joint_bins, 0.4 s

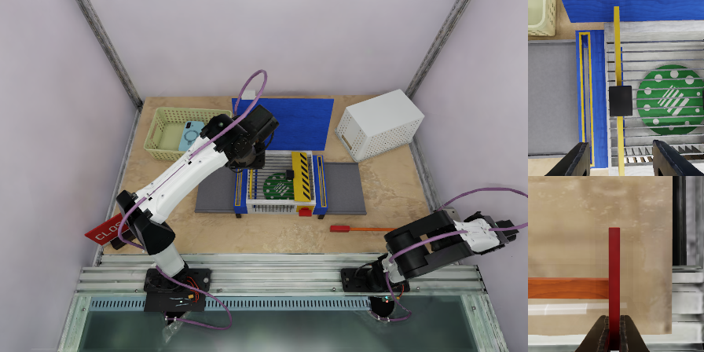R joints -74 75 42 -51 -19 -72, 114 -496 55, 34 -1 -94, -2 -100 0, 4. L joints -47 97 108 -82 -16 -42, 281 78 260, 41 -4 -91, -3 -100 3, 35. Camera -166 25 949, 50 1 -87, 0 -100 -1

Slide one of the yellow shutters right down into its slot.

128 128 128 128 127 129 0 129 128 128 128 129 128 99
